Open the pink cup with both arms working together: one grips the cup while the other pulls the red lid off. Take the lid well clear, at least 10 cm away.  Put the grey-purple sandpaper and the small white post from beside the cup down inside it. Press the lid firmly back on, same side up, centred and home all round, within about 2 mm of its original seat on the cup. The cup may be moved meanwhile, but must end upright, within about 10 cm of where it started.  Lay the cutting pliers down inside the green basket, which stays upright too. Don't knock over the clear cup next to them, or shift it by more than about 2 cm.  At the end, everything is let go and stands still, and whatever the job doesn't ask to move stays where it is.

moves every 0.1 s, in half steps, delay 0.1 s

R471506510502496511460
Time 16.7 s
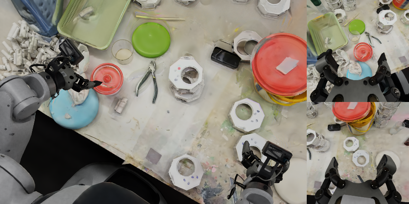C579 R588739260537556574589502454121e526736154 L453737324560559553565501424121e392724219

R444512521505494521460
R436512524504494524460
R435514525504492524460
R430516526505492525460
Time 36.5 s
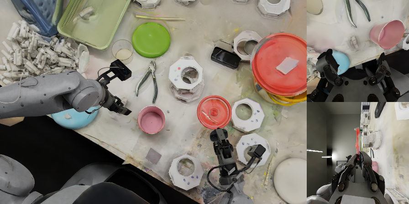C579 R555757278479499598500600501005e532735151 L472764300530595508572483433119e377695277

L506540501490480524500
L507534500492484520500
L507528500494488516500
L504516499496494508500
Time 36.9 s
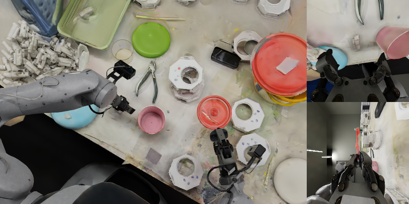C579 R555757278479499598500600501005e532735151 L472772301513599504583492445119e387702280

L504512499497494507500
L502514499496492508500e520494518
L505514497497494507500e519490521
L501512502498494508500
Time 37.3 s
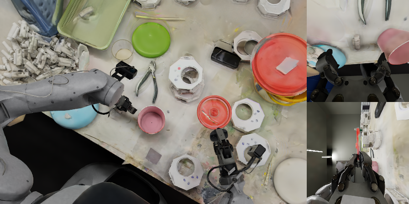C579 R555757278479499598500600501005e532735151 L472775300507600502586495449119e391703283

L498512501498494508500
L503510501497496507500
L503510498497496507500
L504508499
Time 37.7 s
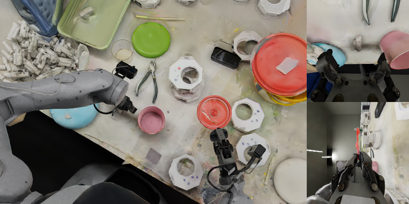C579 R555757278479499598500600501005e532735151 L472777301501600501588499453119e394702285

L503504498e506488513
Le502488511
hold
hold
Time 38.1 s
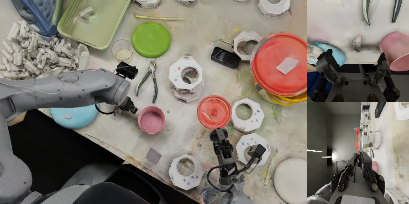C579 R555757278479499598500600501005e532735151 L472778300500600500589500454119e395701287

hold
hold
hold
L500520500500504500460
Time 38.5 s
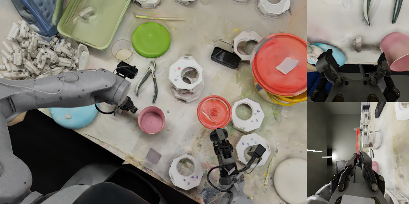C579 R555757278479499598500600501005e532735151 L472778301500600500589500454119e395701286

L499534498500508500460
L494540495498508501460
L497530495498504501471
L499524498498502501483
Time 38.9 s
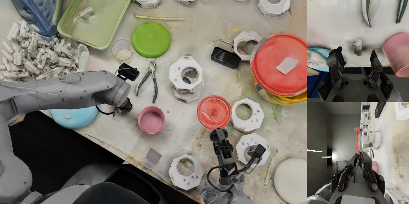C579 R555757278479499598500600501005e532735151 L472784301500600501587500450072e396703285

L501520497498502501493
L499518498
L499516498e502496503
L499516498e502496503
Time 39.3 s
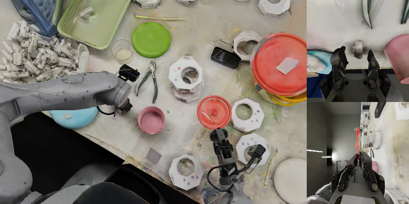C579 R555757278479499598500600501005e532735151 L472787301500600500586500449061e397704285

L497512502
L497512502
L500512500
L499508496
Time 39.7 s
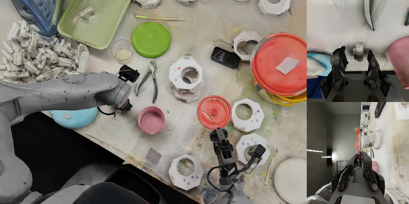C579 R555757278479499598500600501005e532735151 L471789301500600500586500449061e397704285

L499504496
L501502497
hold
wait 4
L500500500500500500460
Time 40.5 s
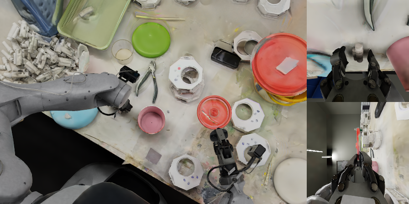C579 R555757278479499598500600501005e532735151 L471790301500600500586500449061e397705285

L500500500500500500460
L500500500500500500460
L500500500500500500470
L500500500500500500470
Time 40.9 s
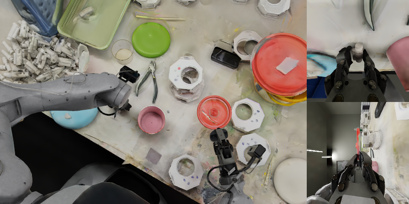C579 R555757278479499598500600501005e532735151 L471790301500600500586500449030e397705285

L500500500500500500471
L502468499500508500490
L502436499500518500490
L508416504503530498490
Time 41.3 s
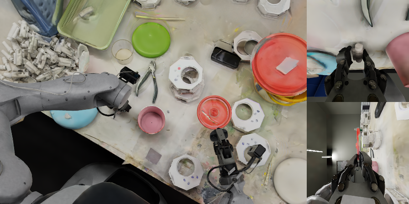C579 R555757278479499598500600501005e532735151 L471787299499600498584500446030e397703286

L511416502503538498490
L520418494503540498490
L527420494504540499490e516452535
L539428483502540499490e530456537
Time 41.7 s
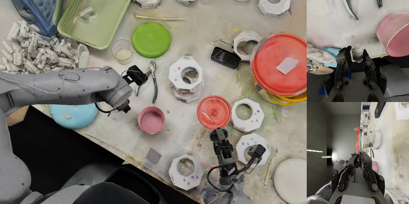C579 R555757278479499598500600501005e532735151 L474771298500600499567499426030e397696291

L546432478502540499490
L556450469502538499490
L561464466503538498490
L542478476502526499490
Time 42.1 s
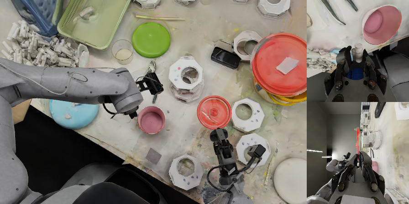C579 R555757278479499598500600501005e532735151 L484760292500600499544499410030e405690297

L540488477502524499490e547476519
L542498476500524500490e550478517
L544498475503524501490
L525498488503514501490
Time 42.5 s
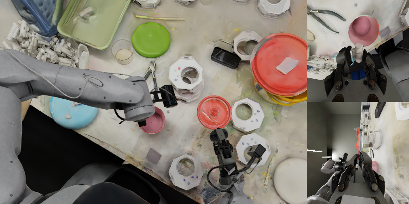C579 R555757278479499598500600501005e532735151 L492758286500600499527499404030e415686301

L519506489500514500490
L517514493500514500490e526478509
L518514490502512499490e527470511
L513508498503510501490
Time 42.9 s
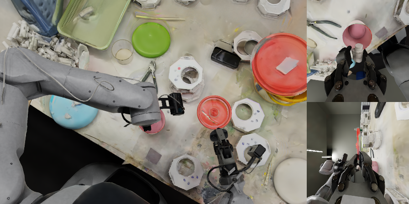C579 R555757278479499598500600501005e532735151 L496760284500600499517499401030e420685302

L511506498500508500490
L509506496500506500490
L508506494500506500490e518470509
L509508496502506499490e521464510
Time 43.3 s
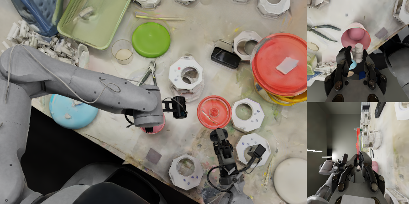C579 R555757278479499598500600501005e532735151 L498762282500600499512499401030e424683302

L508504504503506501490
L506504501
hold
Le505486504
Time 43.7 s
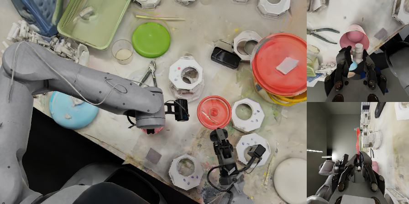C579 R555757278479499598500600501005e532735151 L500763282500600499508499400030e426679303

Le505486504
L501496504
hold
hold
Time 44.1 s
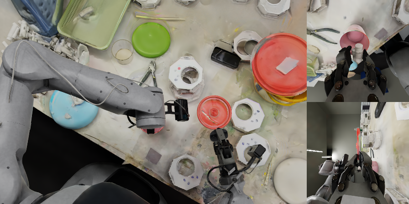C579 R555757278479499598500600501005e532735151 L500763282500600499508499400030e427678304

hold
hold
hold
hold
L504510507
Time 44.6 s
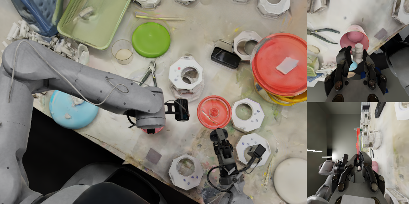C579 R555757278479499598500600501005e532735151 L500762282500600499508499400030e427678304

L509520513
L506546508
L500562500e515516494
L496550493e514508495
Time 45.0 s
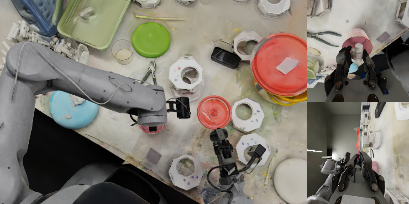C579 R555757278479499598500600501005e532735151 L501768284501600500509500400030e429679303

L496538498
L501536502
L499538498
L498532497
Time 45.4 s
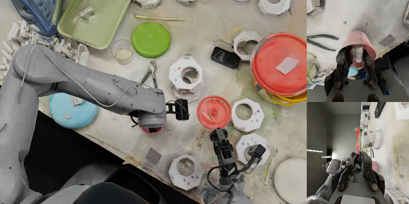C579 R555757278479499598500600501005e532735151 L501776284500600500509500400030e431682302

L498526497
L498522497
L499518496
L501516497
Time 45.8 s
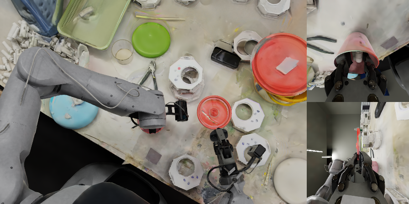C579 R555757278479499598500600501005e532735151 L501780284500600500509500400030e431684302

L499514498
L499514498
L499514498
L499512498
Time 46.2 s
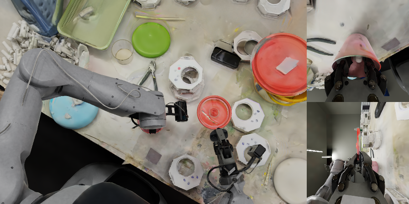C579 R555757278479499598500600501005e532735151 L501783284500600500509500400030e432685301

L499506498
L501504497
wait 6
L500500500502502499514
L500500500502502499507
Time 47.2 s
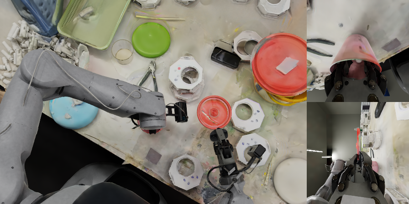C579 R555757278479499598500600501005e532735151 L501784284500600500508500400030e432686301

L499500498500500500505
hold
hold
hold
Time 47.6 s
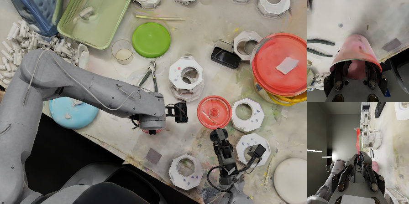C579 R555757278479499598500600501005e532735151 L501784283500600500508500400037e432685301

L498454501
L498408501
L510382500502506496500
L508384494502510496500
L508424466501518497500
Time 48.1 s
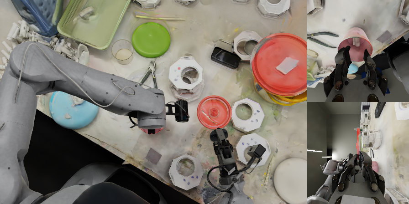C579 R555757278479499598500600501005e532735151 L500767282499600500506500400037e430678303

L511462444501526497500
L505484433500528500500
L505500433500528500500
L505514433502530499500e547488495
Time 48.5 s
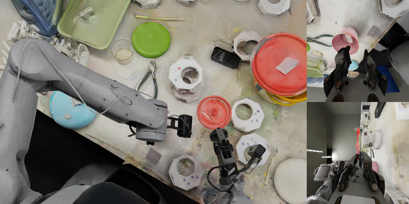C579 R555757278479499598500600501005e532735151 L501760272500600500490500401037e433674304

L504520432500528500500e550486492
L501532444501528502500
L502544450500528500500
L500548454500526500500
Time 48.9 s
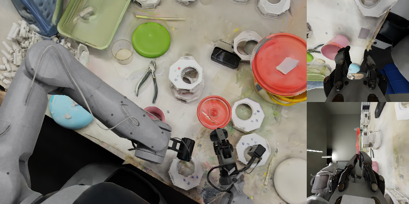C579 R555757278479499598500600501005e532735151 L503765260501600500470500404037e441674302

L500530471501516502500
L500528486501514502500
L502532492500514500500
L497534492500512500500
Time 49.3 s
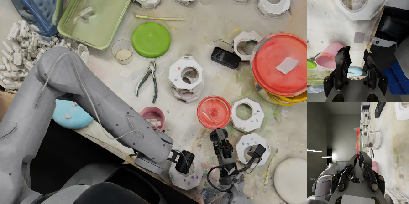C579 R555757278479499598500600501005e532735151 L503772255500600500459500409037e446677300

L498528494500510500500
L501522494500508500500e514502495
L501516494500508500500e512500497
L501512497500506500500
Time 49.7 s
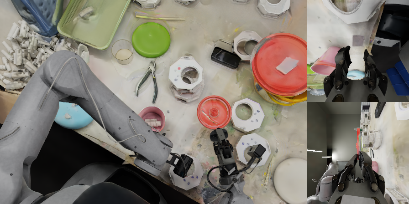C579 R555757278479499598500600501005e532735151 L503777253500600500453500412037e448679299

L502512499502506499500
L501512497
L499512496500506500500
L501512497
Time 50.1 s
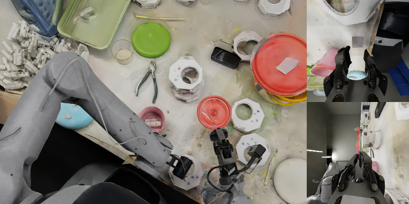C579 R555757278479499598500600501005e532735151 L503779253501600500450500413037e449680298

L501508497
hold
hold
hold
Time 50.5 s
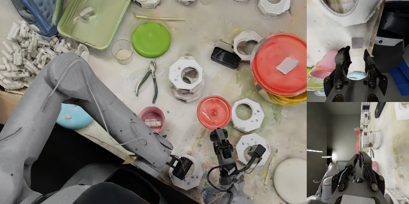C579 R555757278479499598500600501005e532735151 L503780253501600500449500414037e449680298

L501518497500506500529
L499534498500510500529
L497538499499510503519
L497526499499506503500
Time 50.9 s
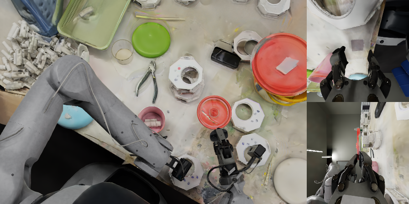C579 R555757278479499598500600501005e532735151 L503784253500600500445500416063e450682297

L500520500
L500518500
L500516500
L499514498
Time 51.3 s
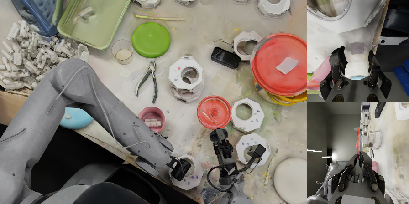C579 R555757278479499598500600501005e532735151 L503788253500600500444500417064e451684296

L499512498
L499512498
L500512500
L500510500
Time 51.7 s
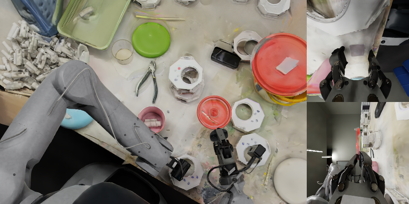C579 R555757278479499598500600501005e532735151 L503791253500600500444500417064e451685295

L500506500e494510499
L500504500e493510500
L499504498
L497504499
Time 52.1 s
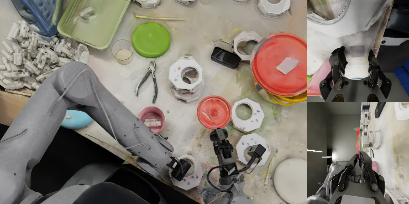C579 R555757278479499598500600501005e532735151 L503791253500600500444500417065e451686295

L497504499
L497504499
L497504499
L497504499
L497504499
L497504499
L497504499
L497504499
L497504499
L497504499500500500495
L497504499500500500495
L497504499500500500492
L496504498498500501492
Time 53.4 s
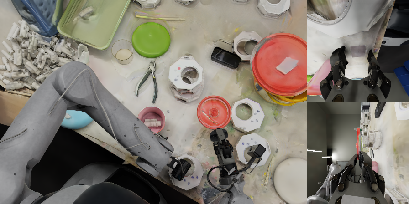C579 R555757278479499598500600501005e532735151 L503791253500600501444501417061e451687295

L495504496498500501492
L492504496498500501492
L491504494498500501492
L491502494498500501492
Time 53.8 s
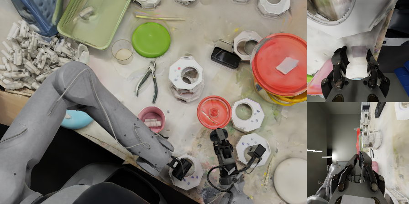C579 R555757278479499598500600501005e532735151 L504791253501600501444501417052e451686295

L493502497498500501492
L492502498498500501492
L492502498498500501492
L492502498499500503492
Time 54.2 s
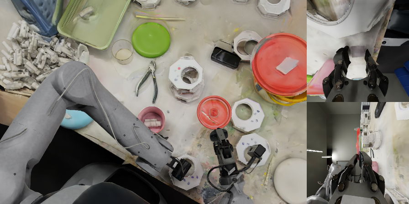C579 R555757278479499598500600501005e532735151 L504791253501600500444501417042e451686295

L493502497499498503492
L493502497499500503492
L494502499498500501495
L494502499498500501495
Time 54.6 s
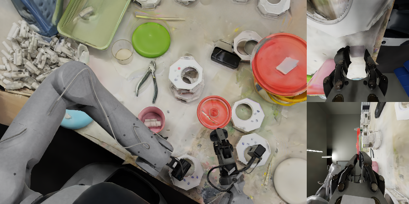C579 R555757278479499598500600501005e532735151 L503791253501600500444500417039e450686295

L494474499500494500506
L496446501500488500500
L507414510501478497500
L510402518501468497500
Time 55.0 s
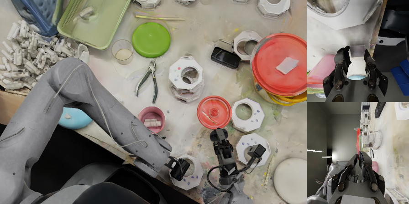C579 R555757278479499598500600501005e532735151 L501785253499600500449499414039e448684297

L507402532501466497500
L506404542501466497500
L506416562502466499500
L505426572501466497500
